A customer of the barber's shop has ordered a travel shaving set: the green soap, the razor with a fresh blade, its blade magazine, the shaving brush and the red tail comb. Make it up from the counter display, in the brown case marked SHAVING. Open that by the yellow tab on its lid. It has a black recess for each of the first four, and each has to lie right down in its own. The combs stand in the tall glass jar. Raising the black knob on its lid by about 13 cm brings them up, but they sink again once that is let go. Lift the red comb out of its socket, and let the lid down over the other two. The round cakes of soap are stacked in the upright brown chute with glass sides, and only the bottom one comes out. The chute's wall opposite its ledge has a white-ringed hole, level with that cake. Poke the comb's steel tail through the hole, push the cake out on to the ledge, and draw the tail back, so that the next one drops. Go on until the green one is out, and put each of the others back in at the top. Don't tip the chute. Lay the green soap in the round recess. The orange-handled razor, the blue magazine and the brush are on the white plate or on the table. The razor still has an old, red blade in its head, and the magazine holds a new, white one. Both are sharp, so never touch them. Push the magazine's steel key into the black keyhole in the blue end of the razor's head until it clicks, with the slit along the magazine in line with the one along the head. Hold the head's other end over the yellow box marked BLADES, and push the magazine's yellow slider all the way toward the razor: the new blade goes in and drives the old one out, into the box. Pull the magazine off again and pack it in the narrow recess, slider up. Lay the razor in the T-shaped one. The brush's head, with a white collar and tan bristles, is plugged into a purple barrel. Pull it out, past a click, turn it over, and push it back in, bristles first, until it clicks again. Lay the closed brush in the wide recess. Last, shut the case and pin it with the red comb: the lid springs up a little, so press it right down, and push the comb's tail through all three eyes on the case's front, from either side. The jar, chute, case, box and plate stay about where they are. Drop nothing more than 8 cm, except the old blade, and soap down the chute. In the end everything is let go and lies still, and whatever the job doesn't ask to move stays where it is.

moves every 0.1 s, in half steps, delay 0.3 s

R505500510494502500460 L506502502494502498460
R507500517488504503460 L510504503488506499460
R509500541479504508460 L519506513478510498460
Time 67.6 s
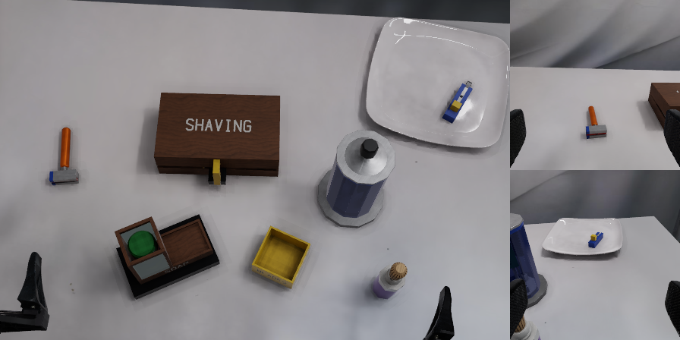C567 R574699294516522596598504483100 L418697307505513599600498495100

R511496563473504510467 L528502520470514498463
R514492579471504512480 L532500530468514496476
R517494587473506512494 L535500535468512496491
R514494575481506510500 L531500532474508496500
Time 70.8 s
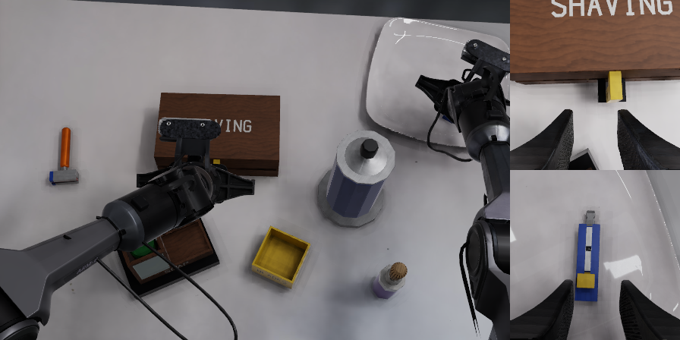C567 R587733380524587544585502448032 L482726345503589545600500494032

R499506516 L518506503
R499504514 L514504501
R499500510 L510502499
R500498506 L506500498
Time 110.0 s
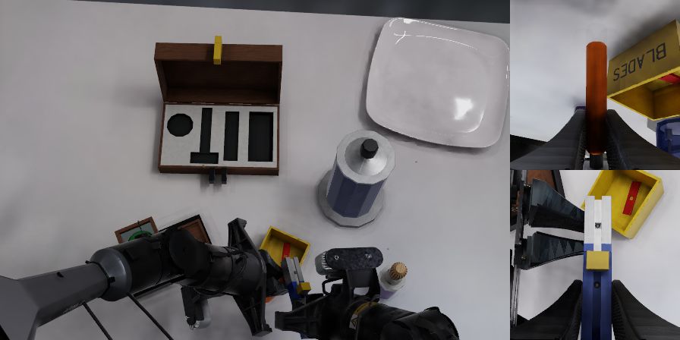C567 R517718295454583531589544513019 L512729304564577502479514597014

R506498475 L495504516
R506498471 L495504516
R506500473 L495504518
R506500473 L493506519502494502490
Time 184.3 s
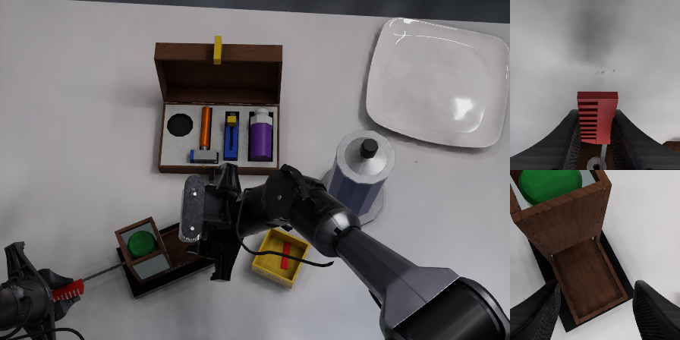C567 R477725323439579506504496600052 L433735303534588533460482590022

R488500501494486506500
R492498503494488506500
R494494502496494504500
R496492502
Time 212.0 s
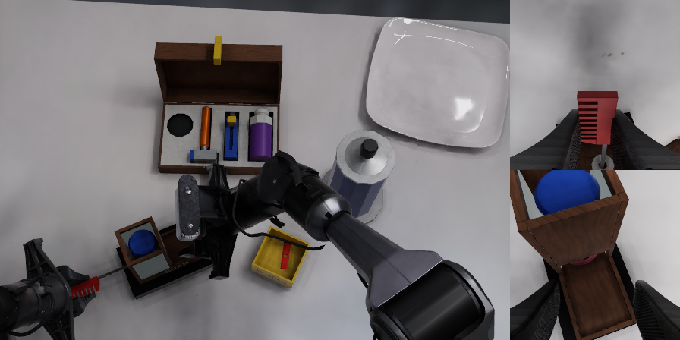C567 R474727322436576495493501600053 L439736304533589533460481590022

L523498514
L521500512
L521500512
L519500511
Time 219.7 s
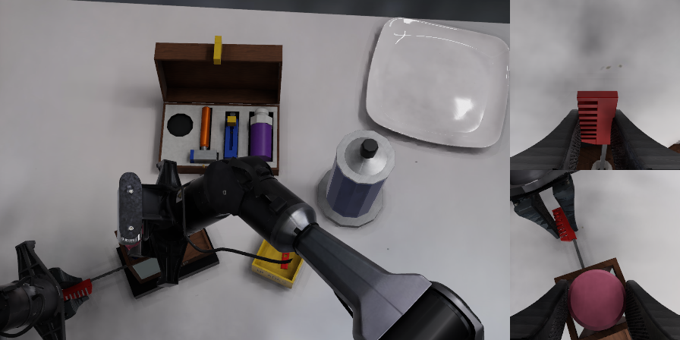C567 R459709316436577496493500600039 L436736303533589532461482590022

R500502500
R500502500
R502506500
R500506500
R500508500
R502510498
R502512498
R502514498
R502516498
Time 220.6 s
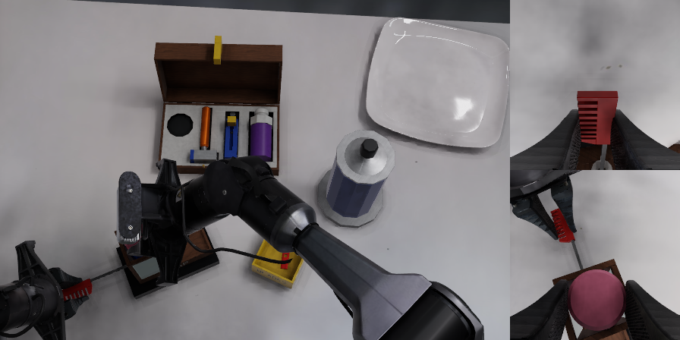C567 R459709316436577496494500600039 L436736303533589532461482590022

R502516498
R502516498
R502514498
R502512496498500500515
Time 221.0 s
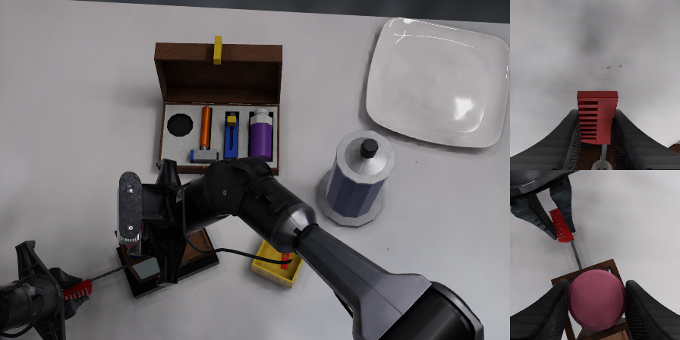C567 R459710317436577497494499600039 L436736303533589532461482590022

R502512496498500500515
R502510498498500500512
R502506500
R502504500
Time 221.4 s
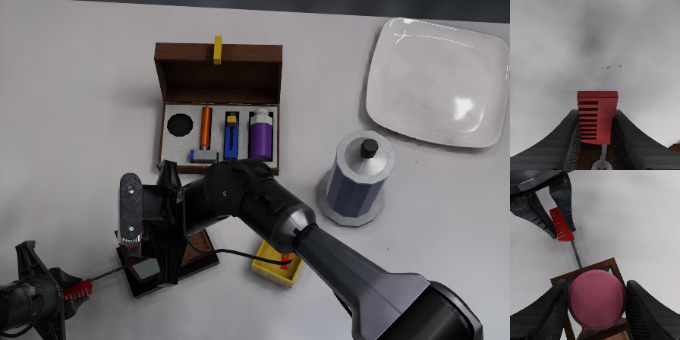C567 R459711316436576496494500600046 L436736303533589532461482590022

hold
hold
hold
hold
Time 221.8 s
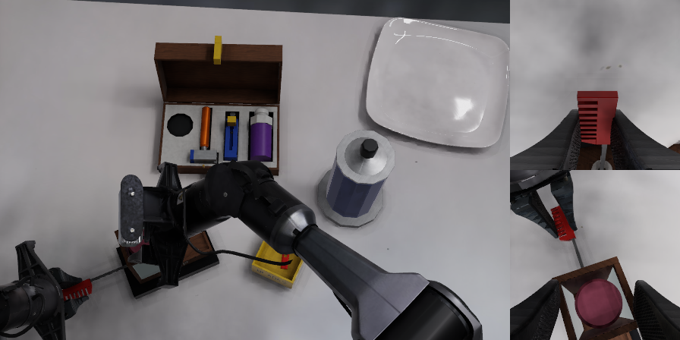C567 R459712316436576496494500600052 L436736303533589532461482590022

hold
R512488505
R525476512
R550484522
R571492531
R579502534
R560530523
R539552513
R525566508
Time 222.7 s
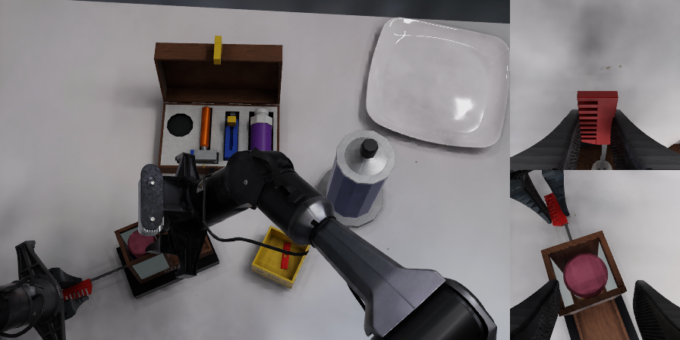C567 R467711320436577496495500600052 L436736303533589532461482590022

R517568509
R513566511
R507540510
R505518508
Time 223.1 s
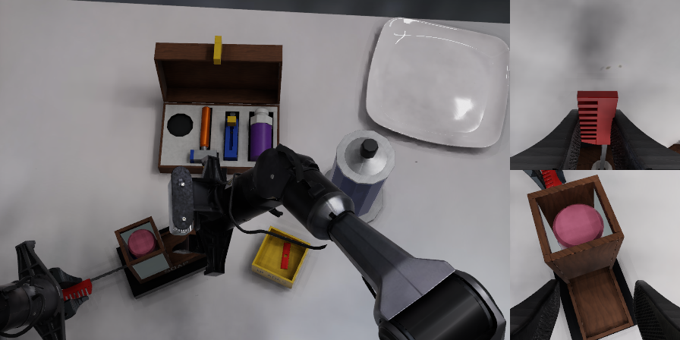C567 R473720321436576495493501600052 L436736303533589532461482590022

R504502506 L512498505
R504498504 L525498510
R504498506 L535498513
R504498506 L537498517
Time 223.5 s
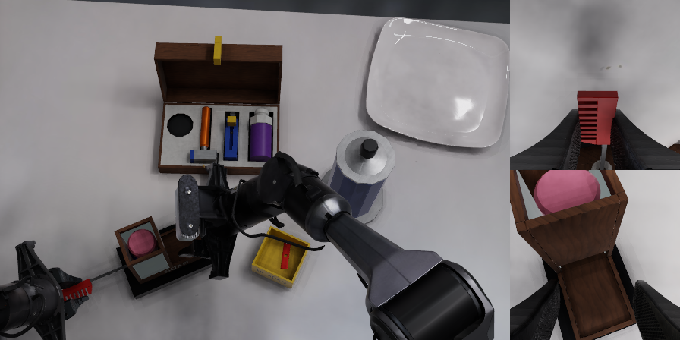C567 R474727322436576496493500600052 L436736303533589532461482590022

R504498504 L540496523
L538496523
L527496518
L523498514
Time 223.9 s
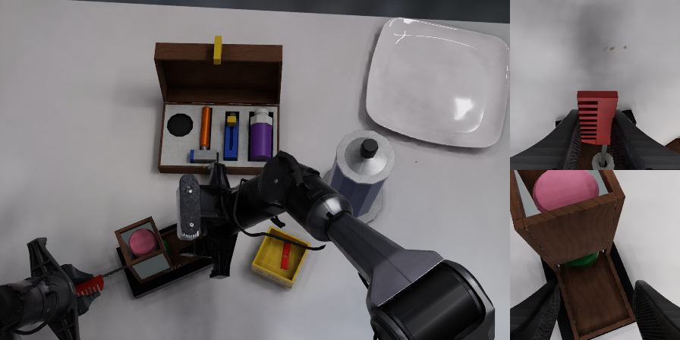C567 R474727323435576496494500600052 L441736305533589533460482590022

L521498512
L523498512
L521500510
L521500510
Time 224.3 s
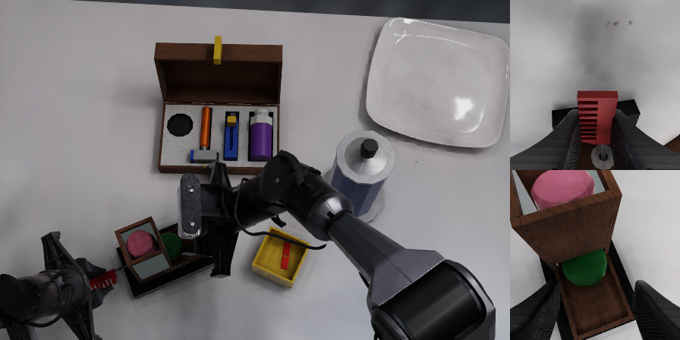C567 R475727323435576496494500600052 L445736307533589532459482589022

L521500510
L521500508
L515500507
L510500505
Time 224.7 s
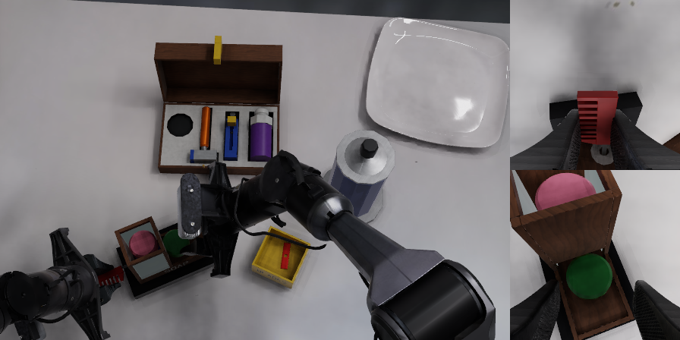C567 R475727323435576496494500600052 L447736308533589532459482590022

L508500503
L506500504
L506500504
L506500504
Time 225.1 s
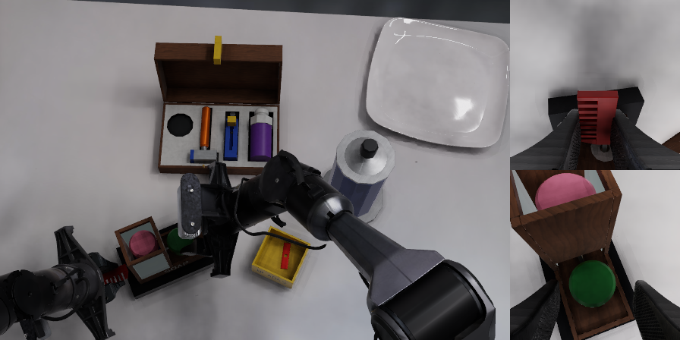C567 R475727323435576496494500600052 L449736309533589532459482590022

L506500504
L504500502
hold
hold
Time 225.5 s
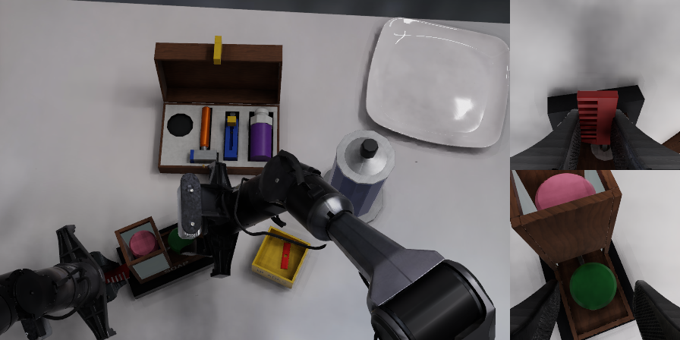C567 R475727323435576496494500600052 L449736309533589532460482590022

hold
R488512497500498498500 L483500493
R477524494 L469500486
R475534494 L454502479
R480540498 L446502476
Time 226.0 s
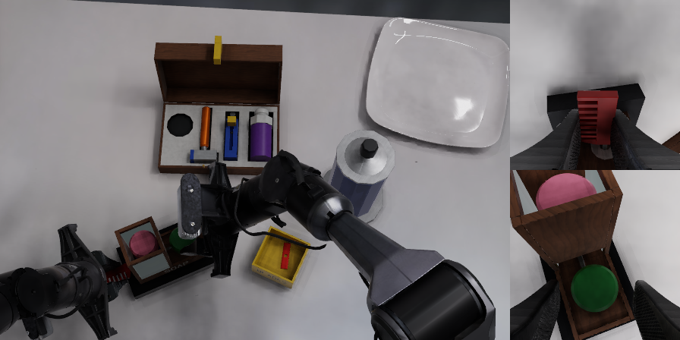C567 R475727323435576496494500600052 L450736309533589532461482590022

R484530503 L446502474
R490524505 L448502472
R492516503 L464502479
R494512500 L468502480500498500490
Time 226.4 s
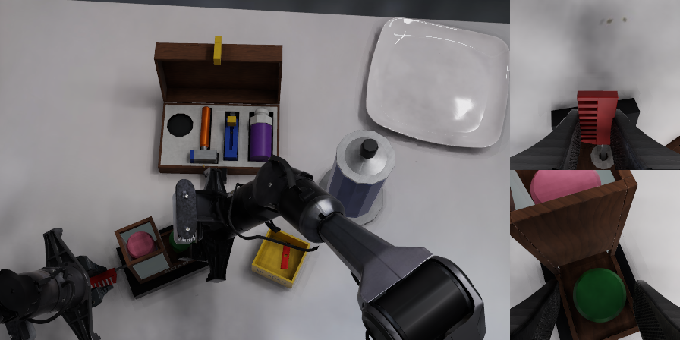C567 R473731322436577495493501600052 L443736307533589531462483591022

R494510500 L469502482
R494510500 L469502482
R494510500 L477500488
R494510498 L481500487
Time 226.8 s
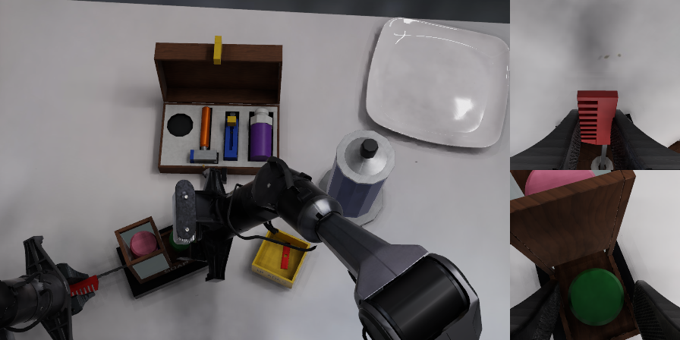C567 R473732323436576495493501600052 L437736304533589531462483591022

R496508500 L483500489
R496504500 L483500487
L483500485
L483498487
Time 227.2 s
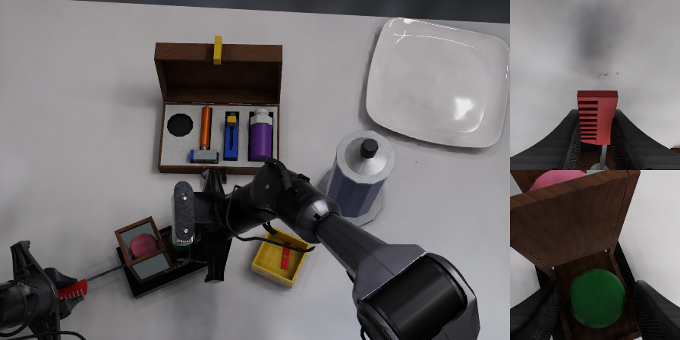C567 R472733322436577495493501600052 L433736303533589531460483590022

L485500487
R500498502500500500460 L491500491
R500498502500500500460 L497500492
R500498502500500500462 L500498494
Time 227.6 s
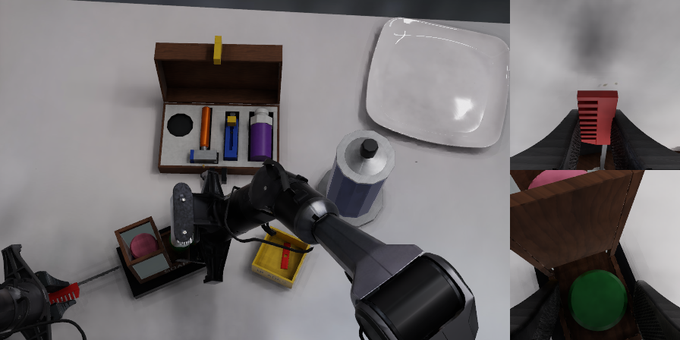C567 R472734322436577495493500600052 L431736302533589531460483590022

R500498500500500500461 L500498494
R500498500500500500461 L500500494
L500500494
hold
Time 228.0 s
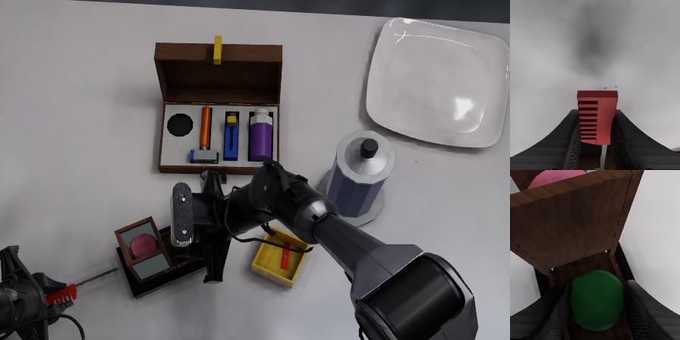C567 R472734322436577495493500600039 L430736301533589531461483590022

hold
hold
hold
hold
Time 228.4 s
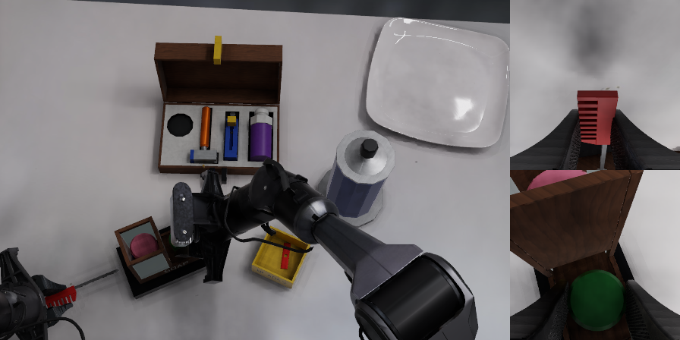C567 R472734322436577496493500600039 L430736300533589531461483590022

R506480506
R513462509500502500490
R510456531500514498490
R510456555500528498490
R504470572500540496490
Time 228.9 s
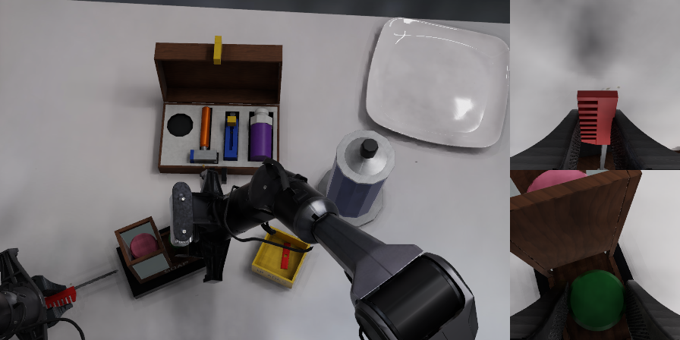C567 R472733322436577495493500600039 L430736300533589532461483590022

R498482578500544496490
R494492583500546496490
R492504579500548496490
R492508575500548496490
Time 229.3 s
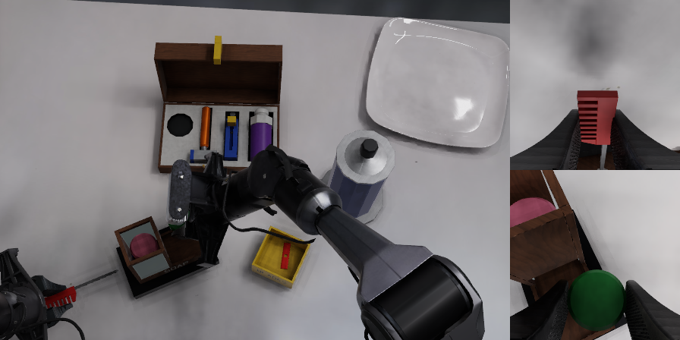C567 R472727330437578503506501600039 L430736300533589531461483590022

R492508575500548496490
R492504575500546498490
R492502577502546500490
R494502577502546502490
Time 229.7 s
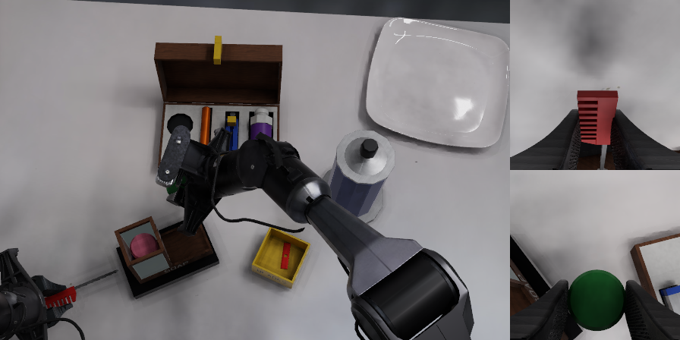C567 R471727343442579519532501595039 L430736300533589531461483590022

R494500577504546502490
R496500575504546502490
R496500575504546504490
R498502572504546504490
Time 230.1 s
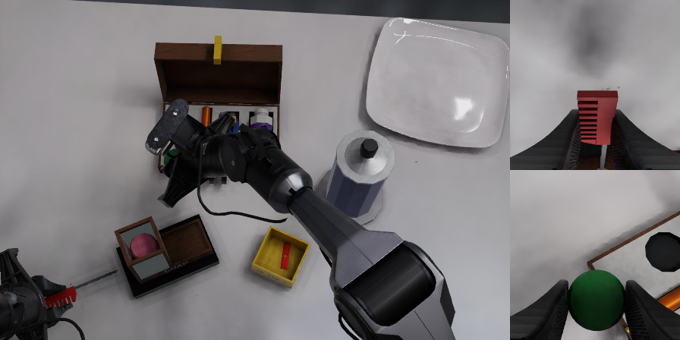C567 R469728354450580532555501583039 L430736300533589531461483590022

R499504568504544504490
R499504544504530502490
R501508536504526502490
R500508532504522502490
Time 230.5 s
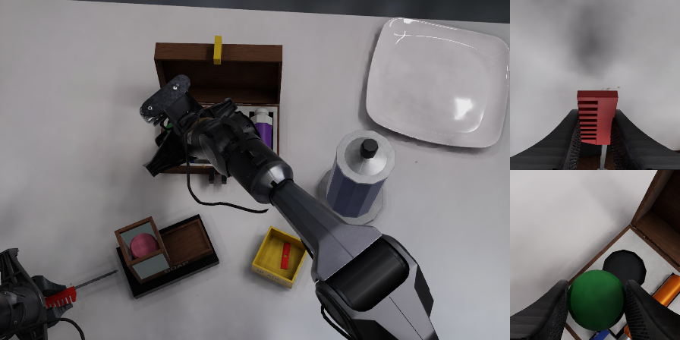C567 R468728367459579546575501567039 L430736300533589531461483590022

R500508532504522502490
R502506524502516502490
R501508514502510502490
R499512508
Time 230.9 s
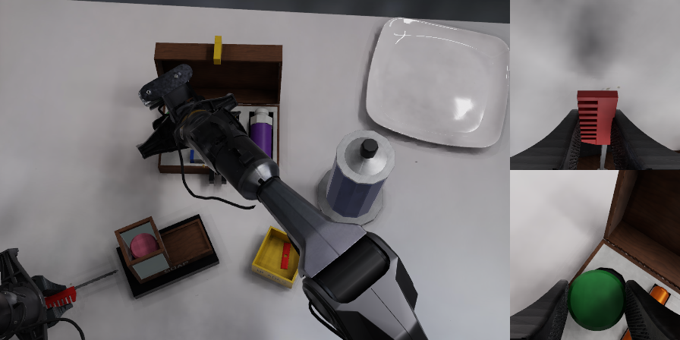C567 R468730373466578553584500554039 L430736300533589531461483590022

R498514506
R496514506
R494512506504502502490
R496510506
